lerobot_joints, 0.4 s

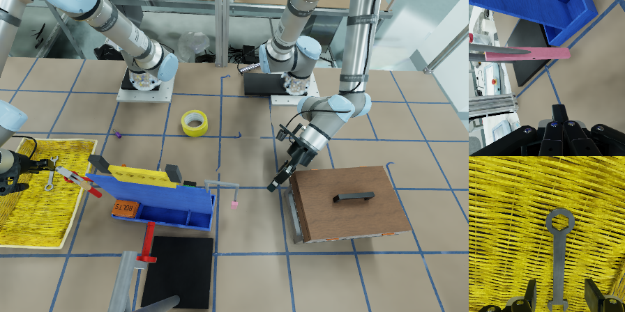R joints 56 -61 95 -112 -103 -46, 509 -634 55, -31 -6 -95, 21 -98 0, 51. L joints -81 -108 -124 -1 49 121, 616 165 177, 55 -57 -61, -55 31 -78, 0. Camera 860 13 813, -48 5 -87, 1 100 5
{"right_j1.pos": 55.6, "right_j2.pos": -61.3, "right_j3.pos": 95.3, "right_j4.pos": -112.4, "right_j5.pos": -102.8, "right_j6.pos": -45.7, "right_grip.pos": 58, "left_j1.pos": -80.7, "left_j2.pos": -108.4, "left_j3.pos": -124.0, "left_j4.pos": -1.1, "left_j5.pos": 49.3, "left_j6.pos": 121.1, "left_grip.pos": 0}

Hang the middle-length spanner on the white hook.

{"right_j1.pos": 55.4, "right_j2.pos": -60.2, "right_j3.pos": 96.1, "right_j4.pos": -114.2, "right_j5.pos": -102.9, "right_j6.pos": -45.8, "right_grip.pos": 57, "left_j1.pos": -80.7, "left_j2.pos": -108.4, "left_j3.pos": -124.0, "left_j4.pos": -1.0, "left_j5.pos": 49.3, "left_j6.pos": 121.1, "left_grip.pos": 0}
